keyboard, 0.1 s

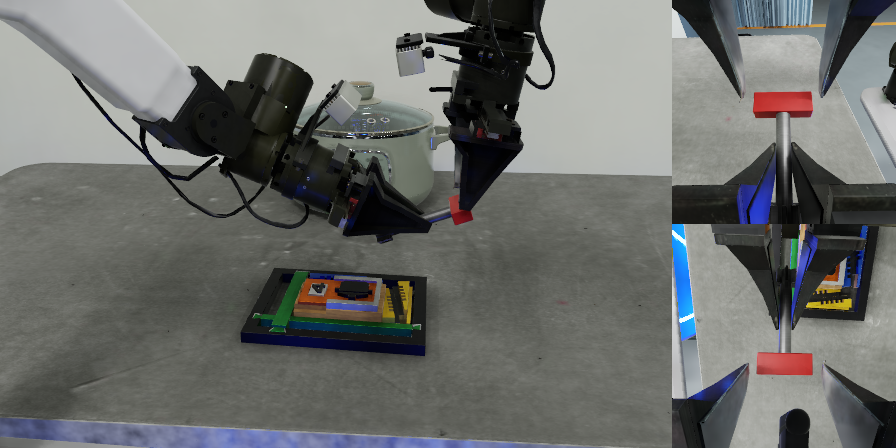R 122 195 586, -15 99 2, 10 -1 100, 56. L 79 232 591, 92 39 -9, -10 1 -99, 11. Camera 368, 0 37 93, 100 0 0

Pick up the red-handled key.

R> d1 r11 s1 x1 L> a6 r3 x10
